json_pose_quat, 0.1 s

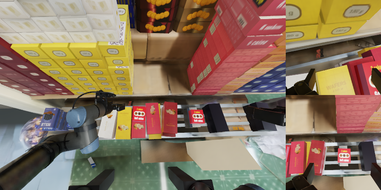R 372 -372 967, 47 -1 -88, -2 -100 0, 87. L 518 138 604, 44 -38 -81, -27 -92 28, 88. Camera 293 1 1294, 38 -3 -93, -3 -100 2
{"right": {"position": [0.372, -0.372, 0.967], "rotation": [0.003, 0.970, -0.011, 0.244], "gripper": 0.087}, "left": {"position": [0.518, 0.138, 0.604], "rotation": [0.173, 0.947, -0.096, 0.251], "gripper": 0.088}}

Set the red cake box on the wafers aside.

{"left": {"position": [0.491, 0.098, 0.571], "rotation": [0.195, 0.944, -0.107, 0.245]}}
